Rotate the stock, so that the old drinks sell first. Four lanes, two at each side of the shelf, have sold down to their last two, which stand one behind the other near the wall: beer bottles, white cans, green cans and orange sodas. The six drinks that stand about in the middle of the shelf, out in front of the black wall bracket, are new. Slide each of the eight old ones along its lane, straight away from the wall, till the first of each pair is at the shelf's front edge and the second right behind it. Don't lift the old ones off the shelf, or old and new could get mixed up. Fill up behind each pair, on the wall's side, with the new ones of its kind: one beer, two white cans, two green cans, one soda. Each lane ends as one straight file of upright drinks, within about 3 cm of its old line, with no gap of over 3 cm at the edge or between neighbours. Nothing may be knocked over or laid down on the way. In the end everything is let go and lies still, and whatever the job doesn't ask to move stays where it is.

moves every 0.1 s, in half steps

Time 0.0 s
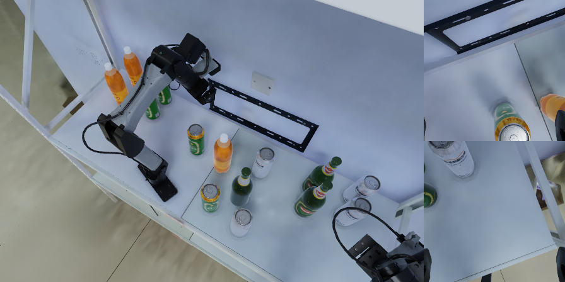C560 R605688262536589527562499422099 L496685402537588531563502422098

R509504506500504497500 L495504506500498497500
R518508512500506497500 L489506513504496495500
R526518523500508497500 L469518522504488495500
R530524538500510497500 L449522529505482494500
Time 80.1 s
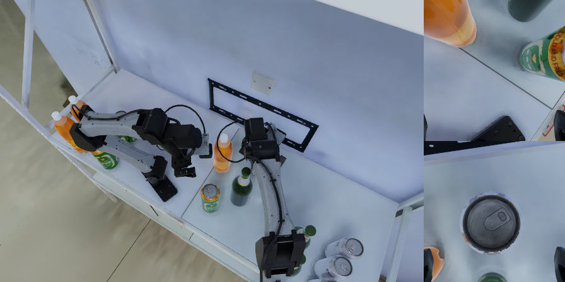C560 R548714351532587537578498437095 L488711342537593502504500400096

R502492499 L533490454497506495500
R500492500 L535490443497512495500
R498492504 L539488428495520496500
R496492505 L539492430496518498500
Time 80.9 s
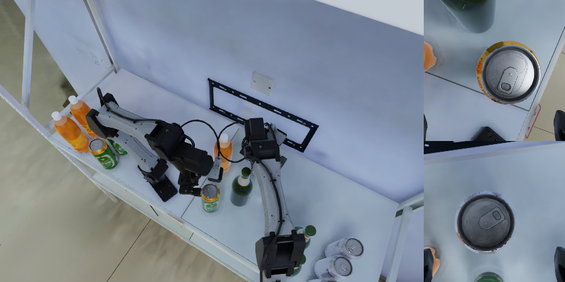C560 R549714350533587536578496437095 L494711326535594494483500401096

R496492505 L516494474496504498500
R496492505 L514496478496502498500
R496494505 L512496479497504500500
R496496505 L511498477496504501500
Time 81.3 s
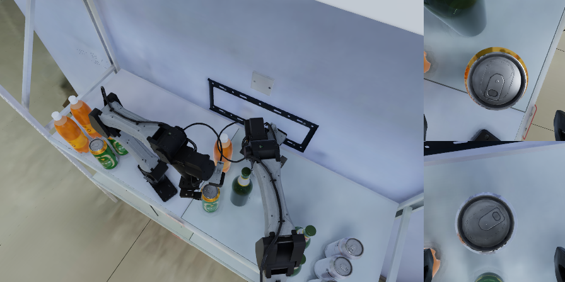C560 R549713350534587537577497437095 L495711323534594494480501402096

R495496506 L510498480496504501500
R495496503 L505496489500502500500
R495498503 L499492496502502499500
R495502503 L499492498
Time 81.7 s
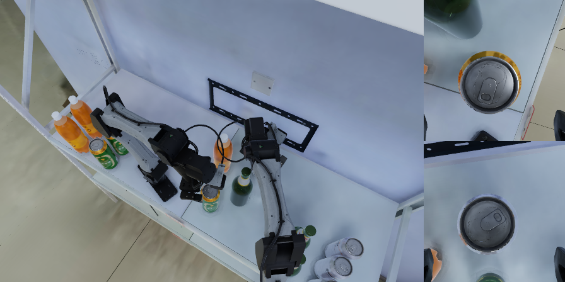C560 R549712350534586537577497437095 L496711321534594493478501403096

R497502502 L500496503
R497502502
R497502502
R497502502
R497502502
R497502502
R497502502
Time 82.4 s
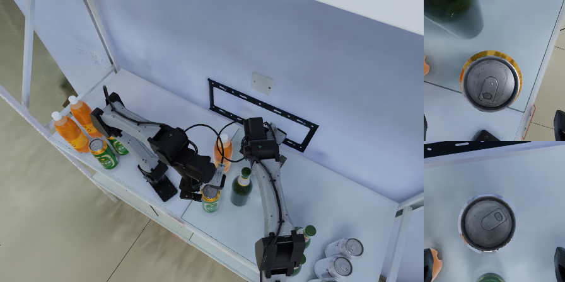C560 R549712350534586537577497437095 L496710322534594494478501403096

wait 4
R499516508501498504500 L511512495498500497500
R499530516500496510500 L520522490497500495500
R505554524495494513500 L533546484495502493500
R513578528489492515500 L542568483495504493500
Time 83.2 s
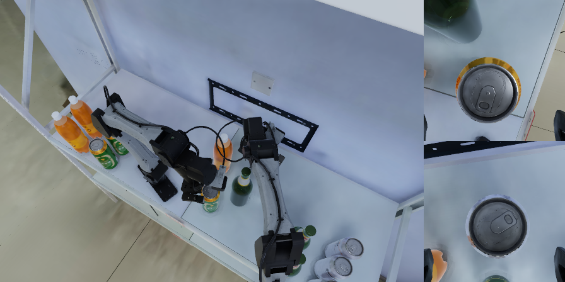C560 R548716353531587538578500437095 L498714321535593493478501402096

R521588529486494515500 L538582485496504498500
R529584531486496515500 L535586487
R525560524491496511492 L522568489496504501492
R517534520496496508492 L511554495498504504492
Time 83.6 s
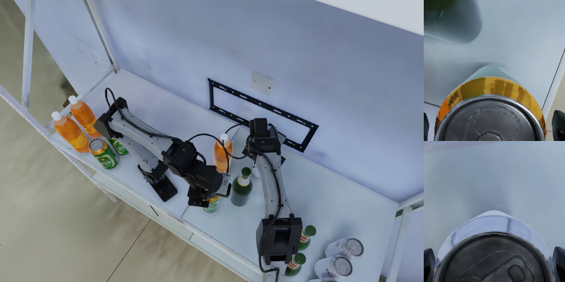C560 R552730356527592530577497437091 L501726321533594494478502402091

R508508511500496507460 L505530497498504504460
R504494509503496505460 L499522498498502504460
R505494507503496505460 L494516499498502504460
R505494507502496503460 L496516501498502504460
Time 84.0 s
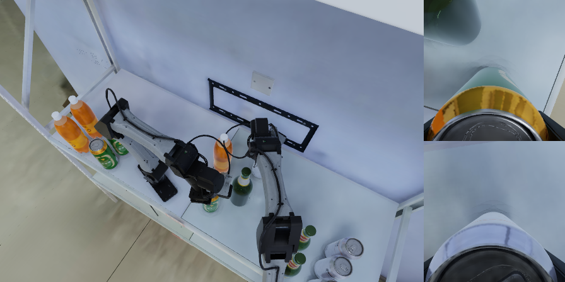C560 R552731357527592529577498437067 L501728320532594494478502402066

R507482513507496503460 L500510497497502500460
R507470517511496502460 L508504494495502496460
R509456523517498500490 L513498493494502492490
R511442529522498499490 L516492491493502490490
R510442517517498500490 L509478496494502492490
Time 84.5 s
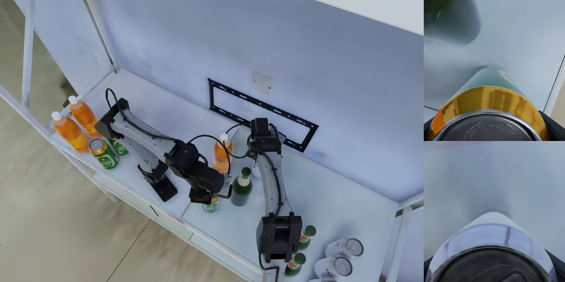C560 R552730357527592530578498437067 L501728320532594494478502402066

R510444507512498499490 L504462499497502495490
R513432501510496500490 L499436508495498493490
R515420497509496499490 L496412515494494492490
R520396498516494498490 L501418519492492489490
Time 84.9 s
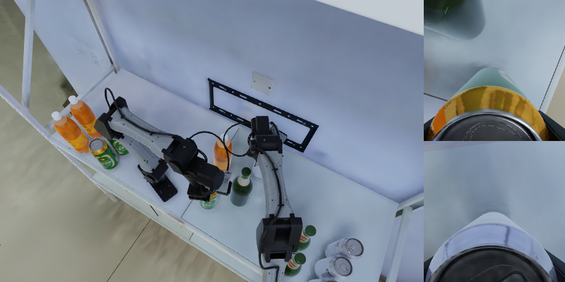C560 R552726356526592529578497437067 L500721322531595496479502402066

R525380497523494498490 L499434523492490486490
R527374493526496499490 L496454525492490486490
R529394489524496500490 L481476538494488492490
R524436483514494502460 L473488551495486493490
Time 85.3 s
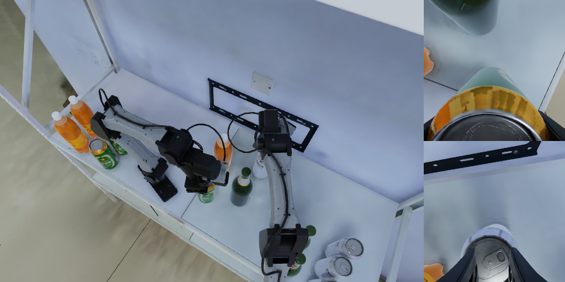C560 R556711357528587541578504438021 L498717327532595497486502401066

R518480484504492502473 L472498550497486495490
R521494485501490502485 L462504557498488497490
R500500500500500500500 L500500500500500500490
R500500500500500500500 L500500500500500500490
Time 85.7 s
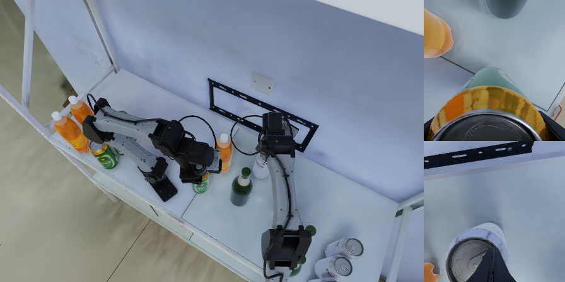C560 R558713356528588539578502438000 L492718335529596501493503400066

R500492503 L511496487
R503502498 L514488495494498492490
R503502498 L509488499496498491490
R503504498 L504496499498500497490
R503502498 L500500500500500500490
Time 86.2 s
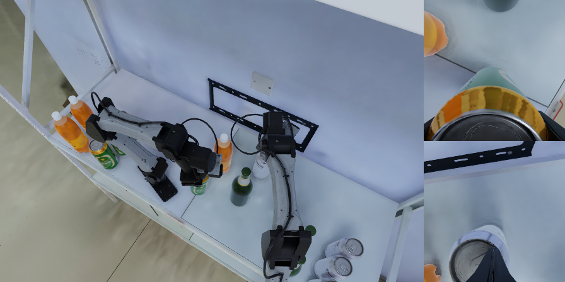C560 R558712356528587539578503438000 L492720334526597502491504400066

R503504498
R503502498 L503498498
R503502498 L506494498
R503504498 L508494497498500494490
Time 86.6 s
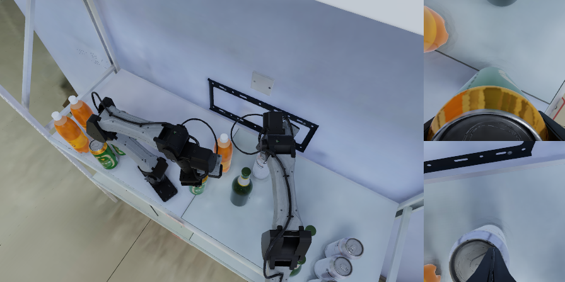C560 R558712356528587539578503438000 L491720334524597503491505401066

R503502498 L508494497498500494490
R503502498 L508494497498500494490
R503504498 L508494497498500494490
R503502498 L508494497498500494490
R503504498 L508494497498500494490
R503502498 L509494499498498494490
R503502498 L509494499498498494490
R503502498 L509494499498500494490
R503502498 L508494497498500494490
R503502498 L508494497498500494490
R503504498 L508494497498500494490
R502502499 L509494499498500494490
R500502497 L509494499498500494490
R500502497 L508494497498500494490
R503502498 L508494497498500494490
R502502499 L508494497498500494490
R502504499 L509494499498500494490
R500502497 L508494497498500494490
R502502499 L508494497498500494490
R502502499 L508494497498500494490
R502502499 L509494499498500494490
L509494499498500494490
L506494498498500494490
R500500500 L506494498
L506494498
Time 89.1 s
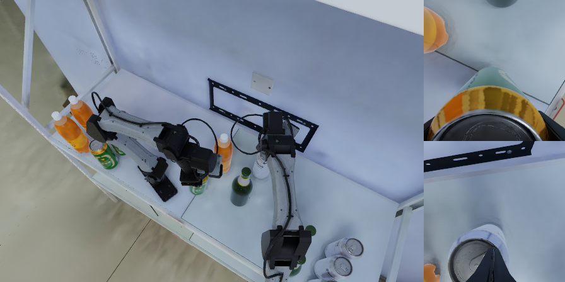C560 R558713356528588539578502438000 L491720334524597503491505401066

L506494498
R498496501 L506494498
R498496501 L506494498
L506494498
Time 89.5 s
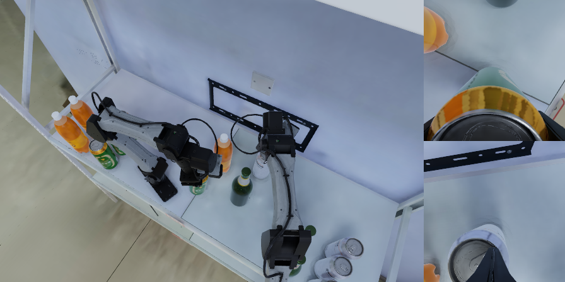C560 R558712356528588539578502438000 L491720334524597503491505401066

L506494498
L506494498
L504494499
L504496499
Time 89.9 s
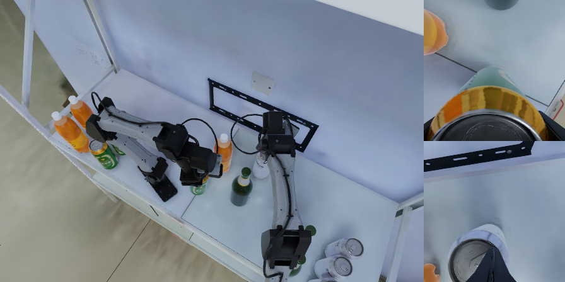C560 R558712356528588539578502438000 L492720334525597502491504400066

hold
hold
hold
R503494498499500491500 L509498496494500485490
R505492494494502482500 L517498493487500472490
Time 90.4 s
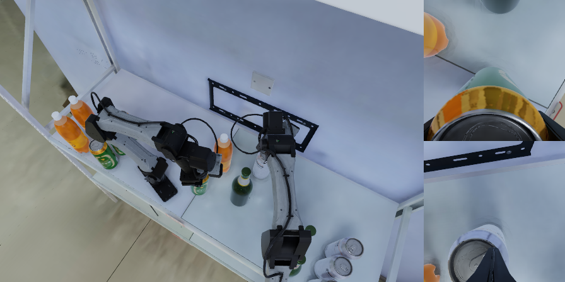C560 R559712356529587539578501438000 L492719334529596501491503400066

R501480494503500483500 L509502496491500477490
R492472496509496489500 L500508497496500491490
R487478485510492493500 L495496503500500503490
R485472476511492495500 L489484513
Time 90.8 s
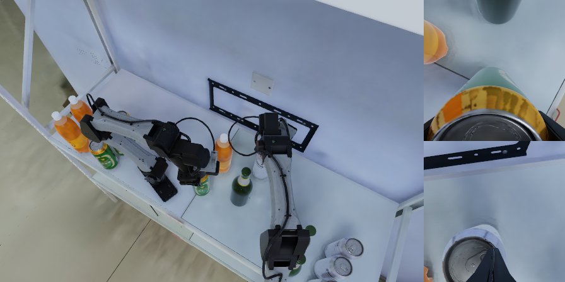C560 R558714354533587537578497438000 L492719334536593498492501400066

R480464468509490496514 L475488530500496507490
R472462468508488497510 L464492546499492508490
R457474471501484502540 L456500556497488507490
R445486475495482506540 L453508558496488508490
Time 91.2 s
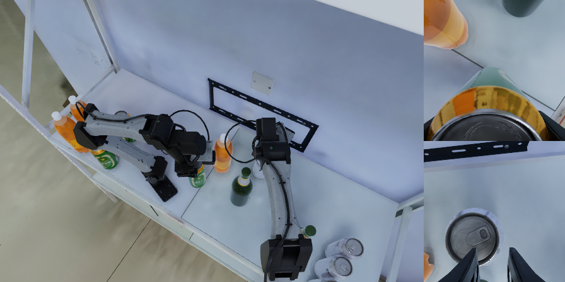C560 R554711350531587539581498441035 L488717343535594502503501400066

R449500487492482506540 L458512552495490506490
R457508494490486507540 L464514546495494506490
R478506501495492503539 L470514537495498506490
R495512503497496502522 L475510530494500502490
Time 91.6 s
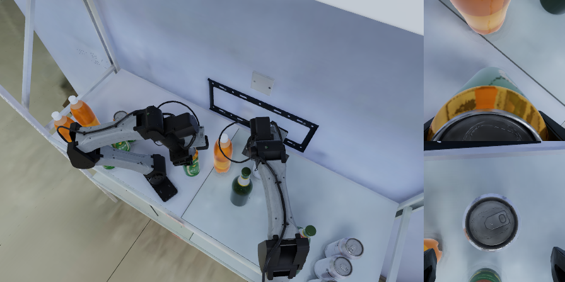C560 R549711350527588539583499445093 L482717354534594507517501401066

R499514498496496501507 L479510525494502502490
R499512498 L480510524493502500490
R496512498 L484508522492502499490
R496512498 L486506522492502496490
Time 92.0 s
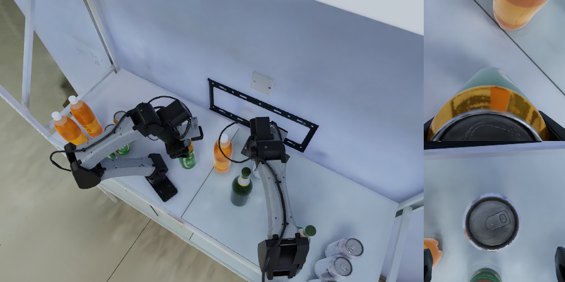C560 R549711350527588539583499445096 L478716362534593512527502404066

R496512498 L489506523492504496490
R499510498 L490504524492504496490
R498512497 L490500527493502493490
R499512498 L492496530494502492490
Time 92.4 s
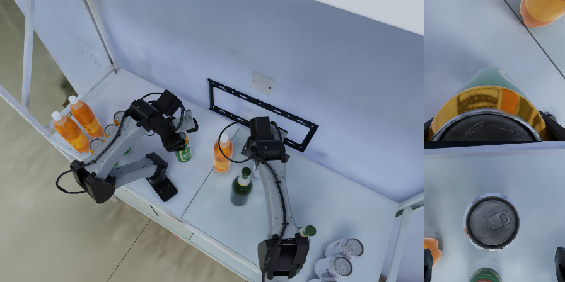C560 R549711350527588539584499445096 L473717370532593515536503407066

R498510497 L491490536496500491490
R499510498 L492484540499500488490
R499510498 L489482550502496486490
R499510498 L485482558504492485490
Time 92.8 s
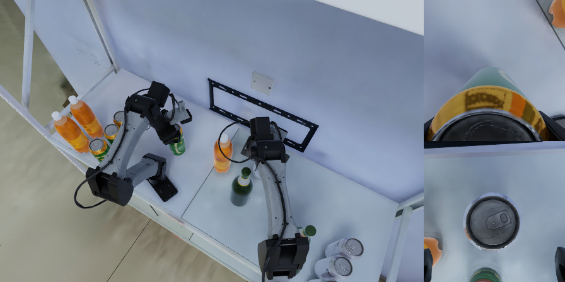C560 R549711350526588539584499445096 L468717377530594518545503411066

R496510498 L481484566506490484490
R496510498 L478484572508490484490
R499510498 L486482567510494486490
R500510497 L482482567510492486490
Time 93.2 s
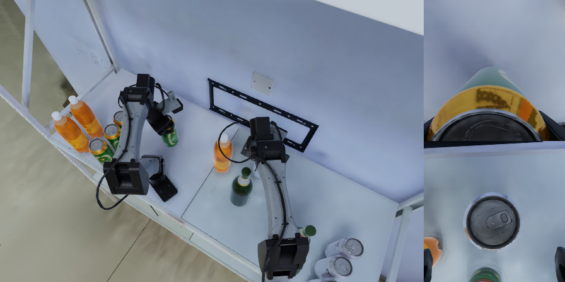C560 R549711350526588539584499446096 L460717387526594523558503418066

R499510498 L477482568508488484490
R499510498 L465482572508480484490
R499510498 L482484554510490486490
R499508498 L482484554510490486490
